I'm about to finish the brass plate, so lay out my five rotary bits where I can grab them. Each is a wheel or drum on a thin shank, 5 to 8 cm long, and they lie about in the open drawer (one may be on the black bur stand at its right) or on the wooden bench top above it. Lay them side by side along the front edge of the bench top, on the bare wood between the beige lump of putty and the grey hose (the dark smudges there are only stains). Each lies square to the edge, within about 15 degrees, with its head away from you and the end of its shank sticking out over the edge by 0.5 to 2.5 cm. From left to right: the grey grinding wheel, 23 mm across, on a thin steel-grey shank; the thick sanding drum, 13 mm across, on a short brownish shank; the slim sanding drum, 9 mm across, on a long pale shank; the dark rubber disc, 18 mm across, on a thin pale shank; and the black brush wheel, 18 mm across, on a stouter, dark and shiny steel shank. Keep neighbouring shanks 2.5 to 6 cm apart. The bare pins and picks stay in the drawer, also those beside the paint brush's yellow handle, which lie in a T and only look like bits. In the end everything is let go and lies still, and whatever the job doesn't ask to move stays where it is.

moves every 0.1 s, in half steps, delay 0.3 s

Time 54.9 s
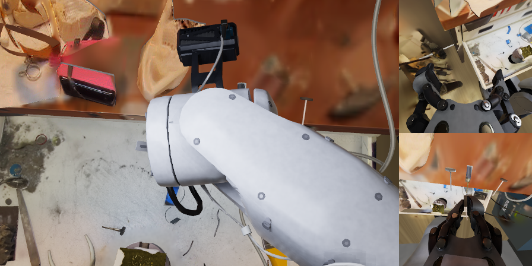C577 R494667290506596527599492507007e548593222 L342665256539559571587501451121e343665147

R525508533496510505495
R517516525496508502495
R513522522495506504495e486502512
R515524523496506505495e486502512
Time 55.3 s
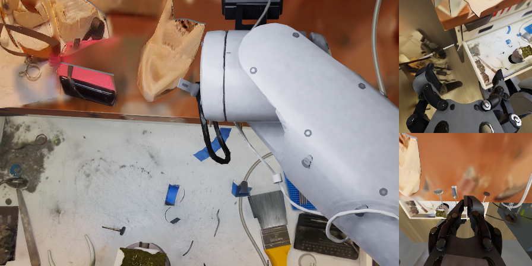C577 R502667300504597525600497497007e548595223 L342665256539559571587501451121e343665147

R513514519
R506514509
R499518504
R499518502
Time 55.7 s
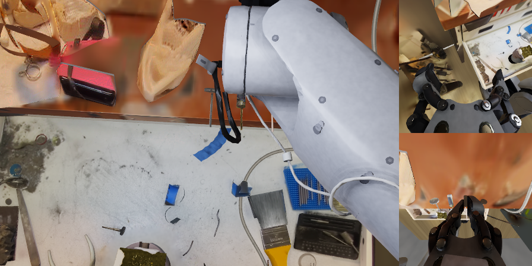C577 R505671304502598522600500493007e546596225 L342665256539559571587501451121e343665147

R500516500
R500512500
R500514500
R500514500
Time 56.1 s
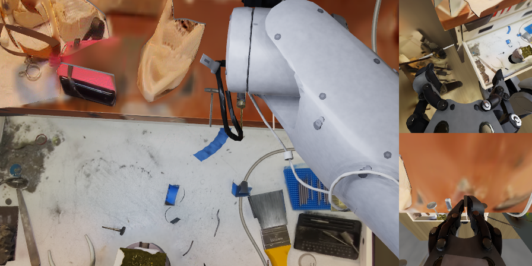C577 R505674305502598522600500493007e546597226 L342665256539559571587501451121e343665147

R500512500
R500506500500502500514
R500502500500502500511
R500502500500500500509
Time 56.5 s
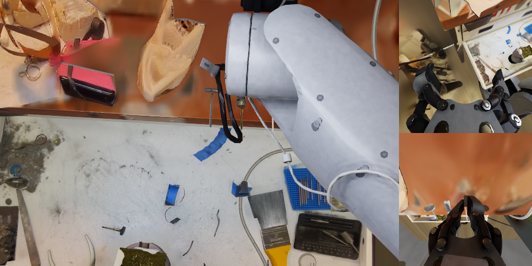C577 R505677305502598522600500493007e546598226 L342665256539559571587501451121e343665147

hold
hold
hold
hold
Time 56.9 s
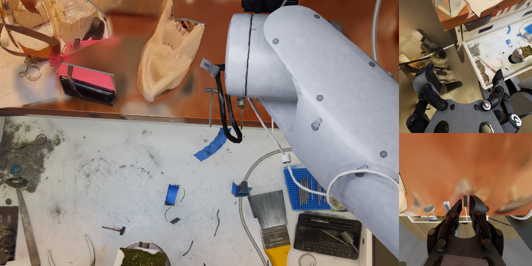C577 R505677305502598522600500492016e546598226 L342665256539559571587501451121e343665147

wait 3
R500486497
R500472497
R491446486498494499520
R483428473498486499520
R470450460500478497513
R461480452498476496500
R457500444495476496500
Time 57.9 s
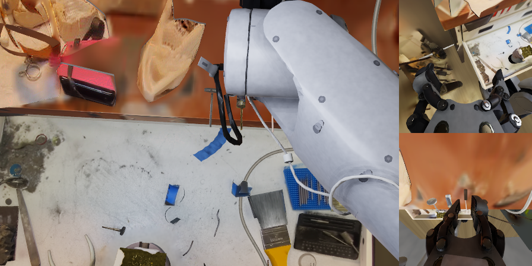C577 R504671302502598520600499495029e546595225 L342665256539559571587501451121e343665147

R456500445495476496500
R455504447495478496500
R454506448495478496500
R451512449494476495500
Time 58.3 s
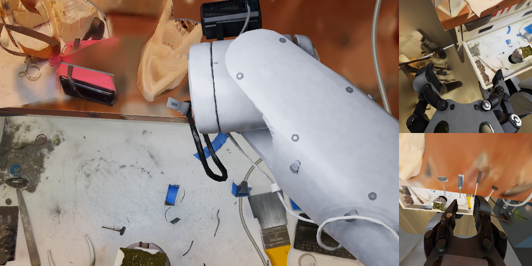C577 R496668292501598518599497512036e546591222 L342665256539559571587501451121e343665147

R448514449494476495500e475482507
R448522452494476495500e471484513
R451526459495478494500
R450534463492478494500
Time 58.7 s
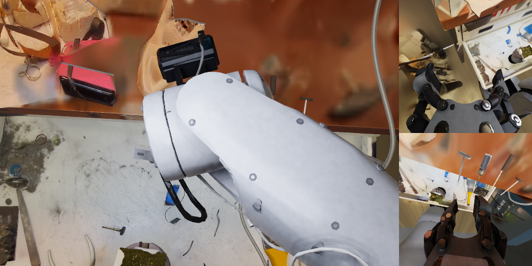C577 R487670281500599513596496528036e544590223 L342665256539559571587501451121e343665147

R448540466491476496500
R450544470491476496500
R450546473494476495500
R451548479494478495500
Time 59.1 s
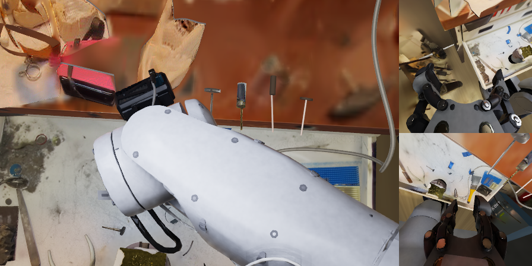C577 R477676273502600508590495542036e538589226 L342665256539559571587501451121e343665147

R451550479492478497500
R451552482492478497500
R452552484494478495500
R454554488494478495500
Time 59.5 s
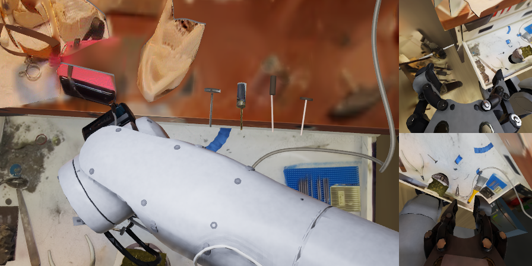C577 R468686267504600503582495557036e530592233 L342665256539559571587501451121e343665147

R454556488492478497500
R454558491491480496500
R455558494491480496500
R456558495491480496500
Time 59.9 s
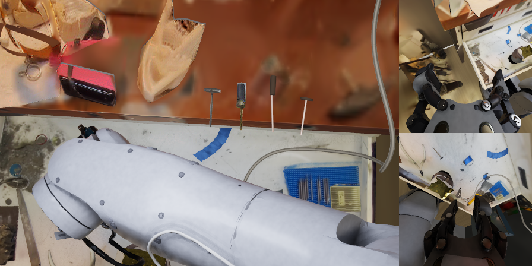C577 R459697264507600498572497569036e520598239 L342665256539559571587501451121e343665147

R458558494491482496500
R456560495492482494500
R456560495491480496500
R458560494491478496500
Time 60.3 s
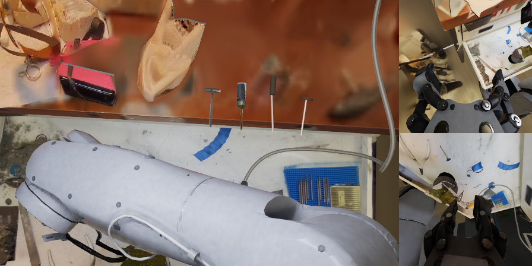C577 R451708263510599493561500579036e508606243 L342665256539559571587501451121e343665147

R459560495491480496500
R459560495491478496500
R460560493491478496500
R475536494494486498500
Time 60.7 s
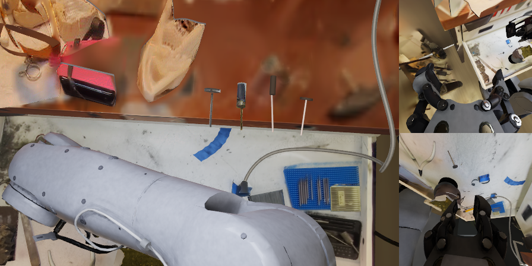C577 R443720261514598488549504587036e496616244 L342665256539559571587501451121e343665147

R479532492492486497500
R482536497494484495500
R479540492494484495500e463554483
R486522492495490496500e478538489
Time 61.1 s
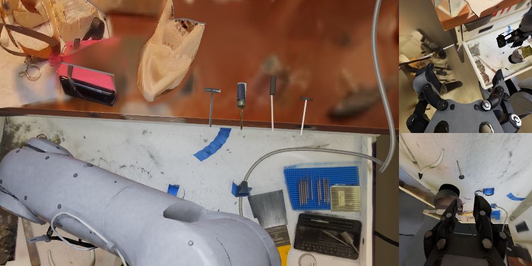C577 R437730260518597483537509592036e485626243 L342665256539559571587501451121e343665147

R490518490493492500500
R495518494496490499500
R498518493497490498500
R498514493497490498500
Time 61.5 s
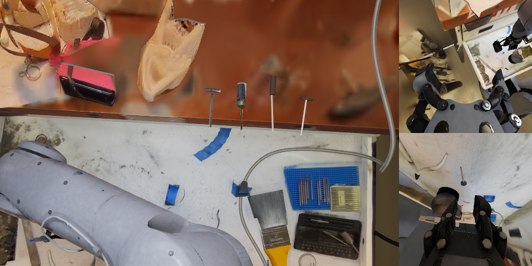C577 R434736259522596481528513595036e479634240 L342665256539559571587501451121e343665147

R498512496497492498500
R498512496497494498500
R498512496497494498500
R498512496497494498500
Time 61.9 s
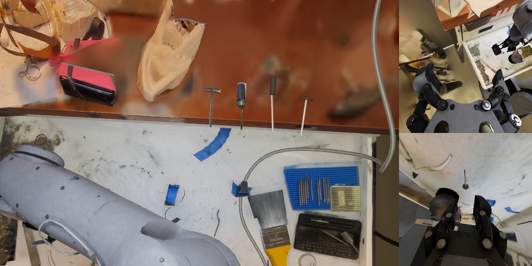C577 R434739257524595479521516596036e477637238 L342665256539559571587501451121e343665147

R498506499
hold
R500498503
R500498503
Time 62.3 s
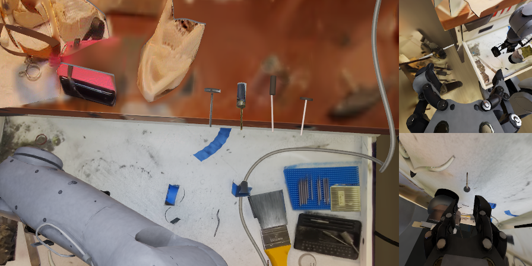C577 R434742256526594478518518597036e474640237 L342665256539559571587501451121e343665147

R500498503
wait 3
R500522500502500501495
R502546497502500501495
R504548491
R503536490
R502522494500500500493
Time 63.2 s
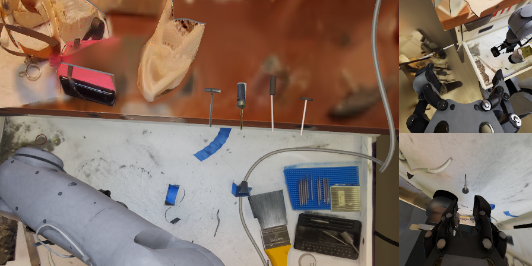C577 R434745257527594479517517597034e474642236 L342665256539559571587501451121e343665147

R501514496499500502493
R500508497499500502486
R500506500500500500489
R500504500500500500478
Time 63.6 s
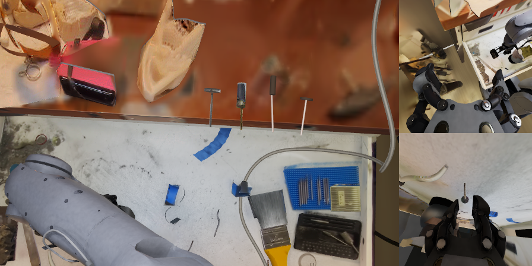C577 R435751255527594479517517597028e472646234 L342665256539559571587501451121e343665147

R498502496497500500483
R498502496497500500485
R498502496500500500485
R500502497500500500485
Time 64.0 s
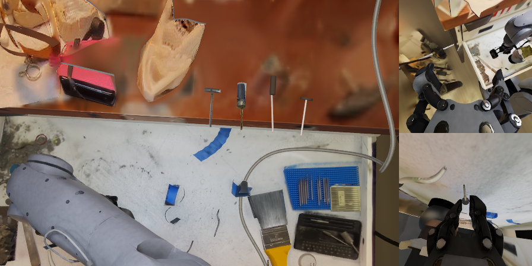C577 R435751256527594479517517597016e472647233 L342665256539559571587501451121e343665147

R500492497
R500482500
R502458504
R504440505
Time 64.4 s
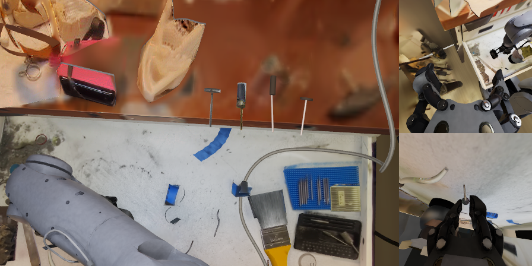C577 R435751255527594478517517597016e473647233 L342665256539559571587501451121e343665147

R505458506
R505484506
R503498502
R502498504
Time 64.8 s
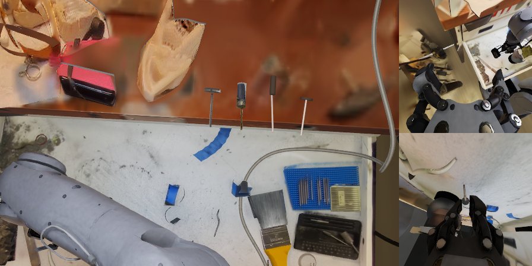C577 R435744255526594478517518597016e475642237 L342665256539559571587501451121e343665147

R502498504
hold
hold
hold
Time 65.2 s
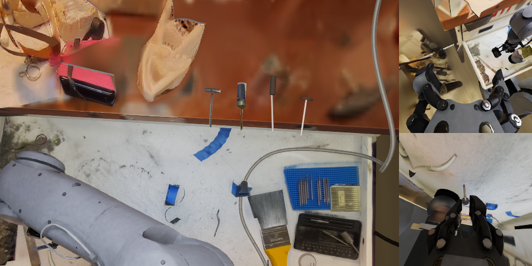C577 R435743255526594478517518597016e476641237 L342665256539559571587501451121e343665147

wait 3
R514470525510486497490
R526440552519474494490
R538430553525468493490
R544438538525468493490
R555444520525466493490
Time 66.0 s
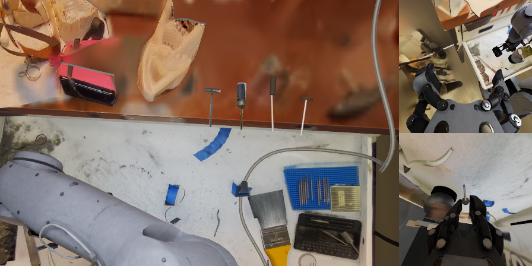C577 R437739258529594484511513598016e478637239 L342665256539559571587501451121e343665147

R559448514525468493490
R562452506521468495490
R565454503520468497490e558434505
R567456500520470497490e560440499
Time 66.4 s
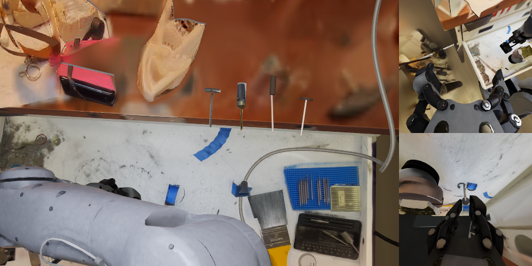C577 R446727266534594509489495599016e485621243 L342665256539559571587501451121e343665147

R565460496518472499490
R566462499516472499490
R567462500514472498490
R567462500514472498490
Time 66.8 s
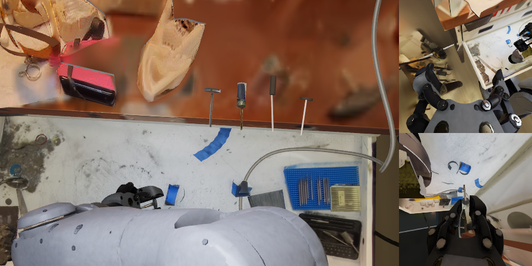C577 R458718268532590530467481592016e496608243 L342665256539559571587501451121e343665147

R567462500513472499490
R567462500510472500490
R568460503508472499490
R566458504507474498490e580454459
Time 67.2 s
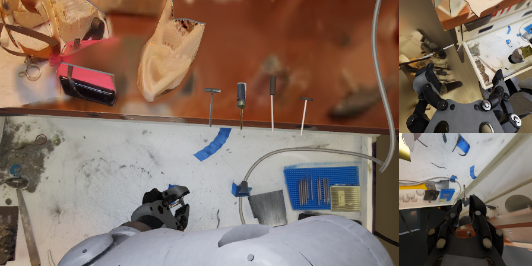C577 R470711269524585546448471580016e506596240 L342665256539559571587501451121e343665147

R565458506506476499490e584458453
R571450508503472500490
R582438510502468497490
R589422518504468495490
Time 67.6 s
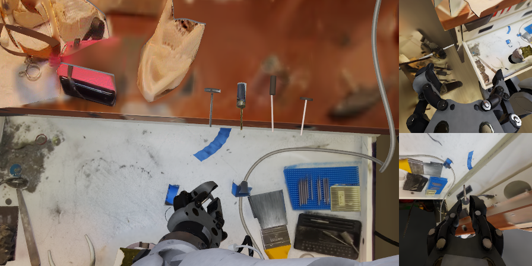C577 R482703270513582556432467565016e520586232 L342665256539559571587501451121e343665147

R590414519502468494490
R588406525499468492490e579460355
R585404530495470489490e558472367
R579404548495472489490
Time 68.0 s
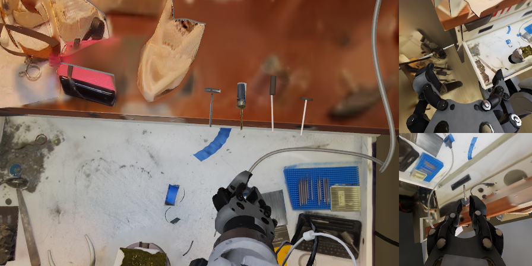C577 R497691273500581558416469544016e537574214 L342665256539559571587501451121e343665147

R577408557493472485490
R565430560492476484490
R555452557490480483490
R545482558486482482490
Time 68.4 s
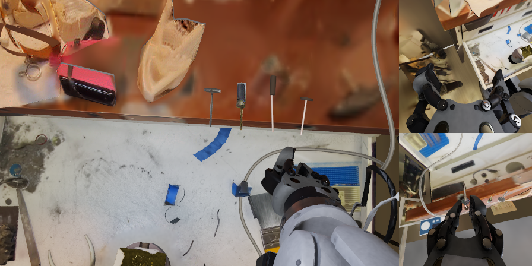C577 R512674279493585552405478523016e546568192 L342665256539559571587501451121e343665147

R537500557485482484490
R522506538488488489490
R517516527490490490490
R512524524488488489490
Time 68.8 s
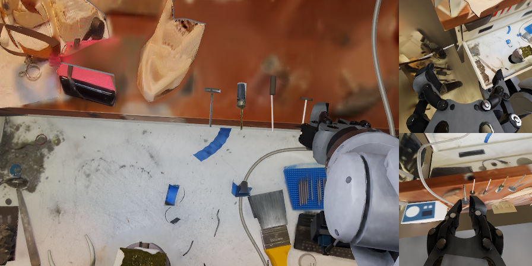C577 R522666290495590544401490509016e541565195 L342665256539559571587501451121e343665147

R512526524488490489490
R507518518493492492490
R502518507
R500520500
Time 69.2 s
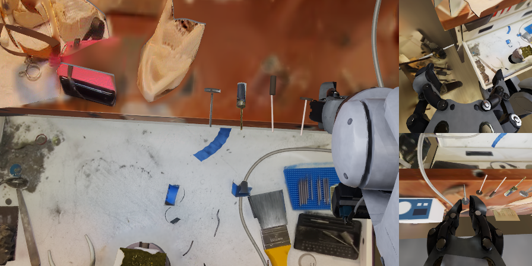C577 R526668296498593537400498501016e537567204 L342665256539559571587501451121e343665147

R500520497
R498518496
R499518494
R501518496
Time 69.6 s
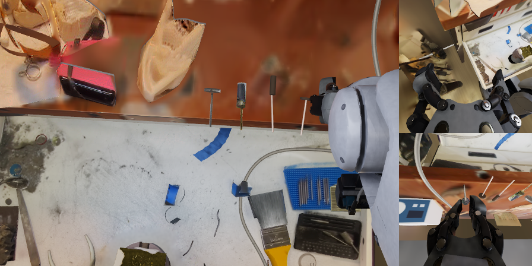C577 R527672298500594535400500499016e536568208 L342665256539559571587501451121e343665147

R501518496
R501514496
R501510496497500500514
R501508496497500500511
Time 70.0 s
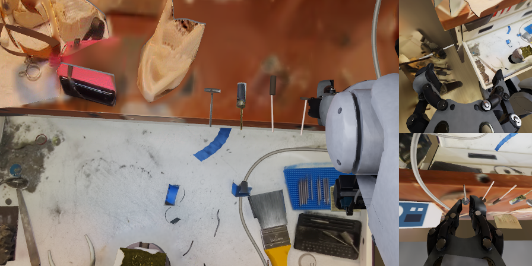C577 R526674298500594535400500498016e536569209 L342665256539559571587501451121e343665147

R501506496497500500508
hold
hold
hold
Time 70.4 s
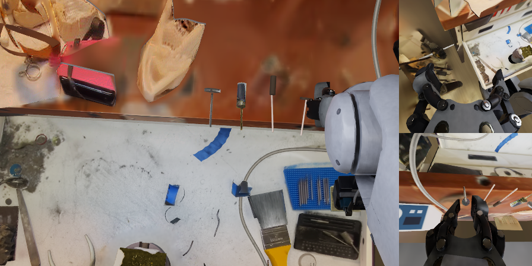C577 R526676298500594535400500498025e536570210 L342665256539559571587501451121e343665147

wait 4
R500486497
R499472494
R496444492503500500512
R492426487503500500512
R475418487501500498540
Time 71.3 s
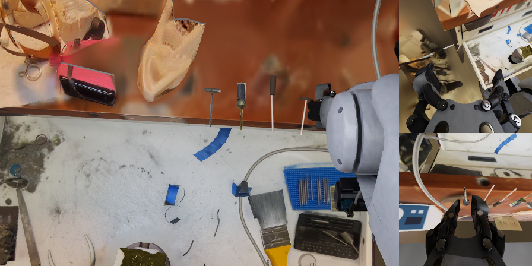C577 R527674297500594534400500498025e536569209 L342665256539559571587501451121e343665147

R462422487501500498540
R451426486503498500540
R450430483503500500540
R470456490501500498540
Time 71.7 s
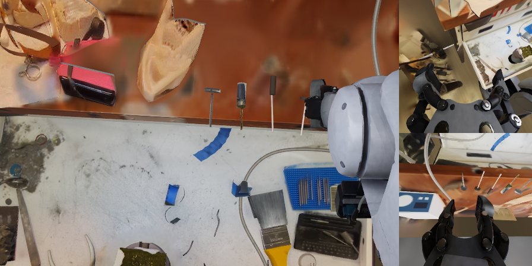C577 R524661294500594534400500499056e534564202 L342665256539559571587501451121e343665147

R490484497501498498529e503498492
R498498499500500500514e510504500
hold
hold
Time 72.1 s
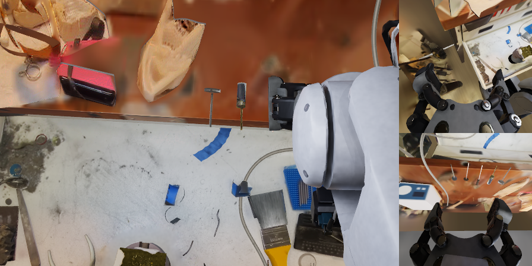C577 R517651292500594534400500499112e530560196 L342665256539559571587501451121e343665147

hold
hold
hold
hold
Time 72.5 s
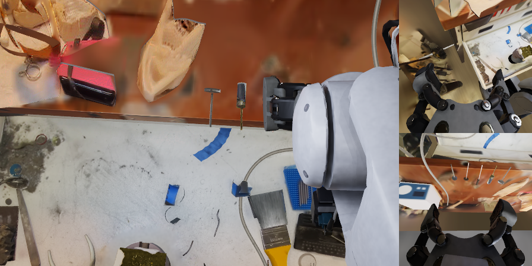C577 R517650292500594535400500499120e531560196 L342665256539559571587501451121e343665147

hold
hold
hold
hold
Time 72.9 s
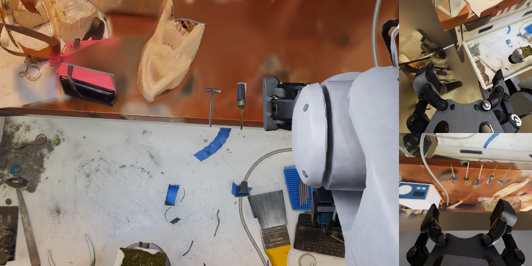C577 R517650292500594535400500499120e531560196 L342665256539559571587501451121e343665147

hold
hold
hold
hold
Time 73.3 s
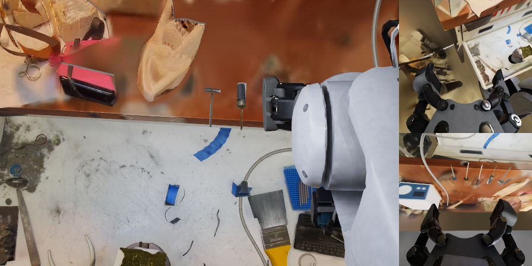C577 R516650292500594535400500499120e531560196 L342665256539559571587501451121e343665147

done
